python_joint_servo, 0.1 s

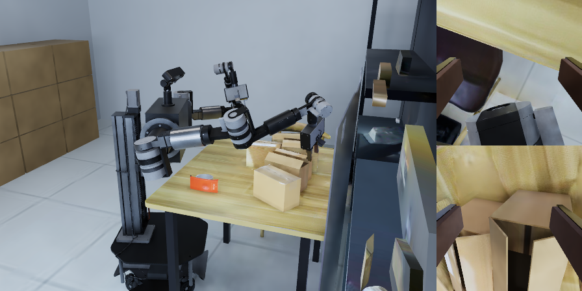R joints 13 79 22 -29 89 99 56, 771 -278 195, 14 31 -94, -55 -77 -34, 56. L joints 0 67 -67 -114 -110 148 -7, 442 463 187, 21 -4 -98, -98 -3 -21, 63. Torso joints 372. Base. Head -19 45. Camera 441 -1917 828, -5 94 -34, 100 6 0
right.servo_j([0.223, 1.374, 0.391, -0.508, 1.557, 1.729, 0.982])
right.gripper.move(0.056)
left.servo_j([0.004, 1.165, -1.165, -1.991, -1.924, 2.581, -0.118])
left.gripper.move(0.063)
torso.move(0.372)
base.move(0.000, 0.000, 0.000)
head.move(-0.328, 0.778)

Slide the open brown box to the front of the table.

right.servo_j([0.199, 1.358, 0.390, -0.545, 1.568, 1.714, 1.000])
right.gripper.move(0.055)
left.servo_j([-0.014, 1.136, -1.101, -1.999, -1.937, 2.501, -0.138])
left.gripper.move(0.055)
head.move(-0.325, 0.776)
